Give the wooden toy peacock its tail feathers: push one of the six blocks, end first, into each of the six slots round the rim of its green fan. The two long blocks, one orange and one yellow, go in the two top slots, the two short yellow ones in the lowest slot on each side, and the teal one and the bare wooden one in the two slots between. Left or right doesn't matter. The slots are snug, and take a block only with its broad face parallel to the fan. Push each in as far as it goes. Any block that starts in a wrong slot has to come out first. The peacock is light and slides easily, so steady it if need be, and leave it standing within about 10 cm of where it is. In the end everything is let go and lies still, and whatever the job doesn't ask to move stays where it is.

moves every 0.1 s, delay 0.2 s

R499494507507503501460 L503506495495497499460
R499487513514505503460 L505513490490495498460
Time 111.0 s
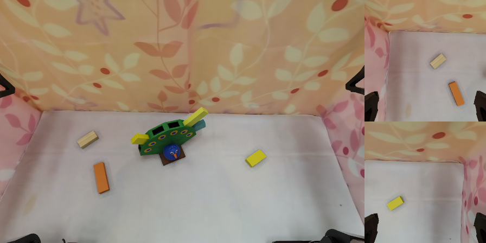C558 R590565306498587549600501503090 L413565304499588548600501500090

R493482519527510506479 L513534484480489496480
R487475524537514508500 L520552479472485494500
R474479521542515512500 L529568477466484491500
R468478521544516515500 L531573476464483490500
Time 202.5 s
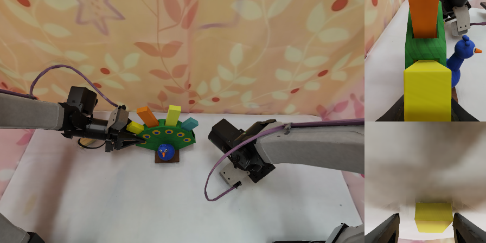C558 R558641296543587525445503584050 L475622309595533498501491400027

R497500504502501502500
R498500503
R498500502
hold
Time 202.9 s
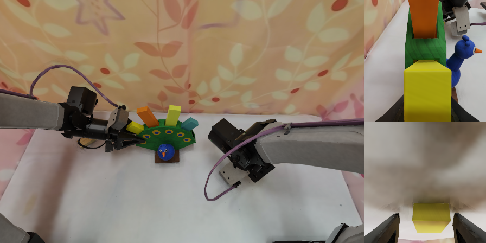C558 R558641296543587526445502584050 L475622309595533498501491400027

hold
hold
hold
R500500500500500501460
R500500500500500500460
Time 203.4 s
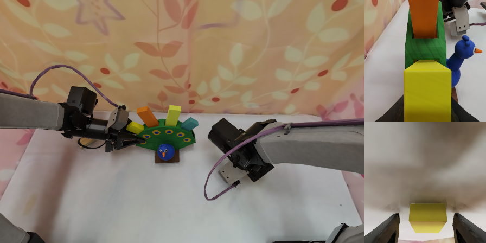C558 R557641296542587526445501584050 L475622309595533498501491400027

R500500500500500500469
R500500500500500500473
R500500500500500500473
R500500500500500500473
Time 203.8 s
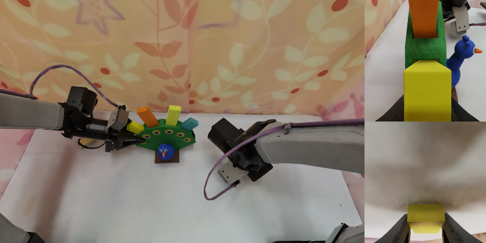C558 R557641297542587526445501584028 L475622309595533498501491400027

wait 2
R503490496498501500490
R505480492496502500490
R491476500504511520490
R474474512513520539490
R470476515515528551490
R470480512512531554490
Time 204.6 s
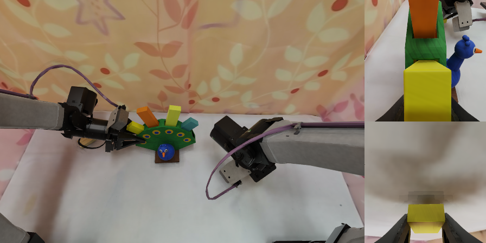C558 R556636297532591526453491588028 L475622309595533498501491400027

R469482510507531555490
R467480512505531556490
R465477516503532557490
R465475518501532557490
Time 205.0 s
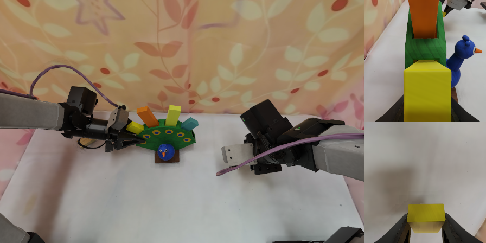C558 R552631299492594532502468595028 L475622309595533498501491400027

R465473521499532557490
R466471523497532556490
R467467526496532556490
R468464528495533556490
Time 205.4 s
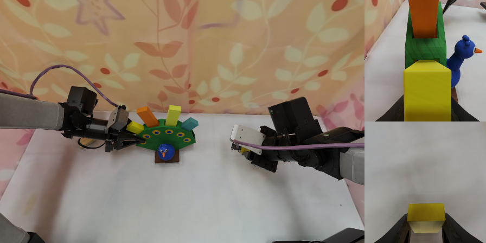C558 R547628302464586536544481588028 L475622309595533498501491400027

R469462530493533556490
R471461531491534555490
R471461531489534554490
R472461531488534553490
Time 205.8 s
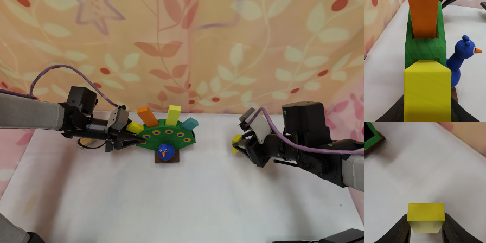C558 R540624308441566547576524560028 L475622309595533498501491400027

R473462530487534551490
R472462528487534550490
R475466524487531545490
R478470522488529540490
